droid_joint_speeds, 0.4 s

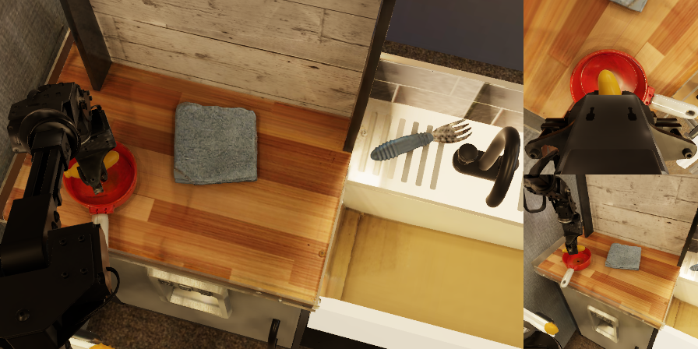R joints 27 14 25 4 52 78, 272 140 197, -1 0 -100, -80 -60 1, 22. Camera 16 -135 999, 34 9 -93, 26 -96 0

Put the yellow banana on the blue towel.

[-0.01, 0.01, -0.01, 0.00, 0.01, -0.01, 1.00]
